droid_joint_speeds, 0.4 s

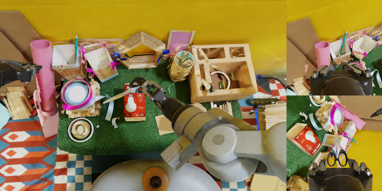R joints 47 60 -107 124 21 -36 7, 478 35 222, 62 48 -62, 38 51 78, 58. L joints -77 -33 132 -106 -119 31 -13, 541 333 230, 48 -9 -87, -28 -96 -5, 16. Camera 308 41 776, 25 -1 -97, -3 -100 0

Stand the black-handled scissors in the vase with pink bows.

[0.60, 1.03, -0.31, -0.62, -0.90, 0.53, -0.41, 0.83, 0.00, 0.00, 0.00, 0.00, 0.00, 0.00, 0.00, 0.84]
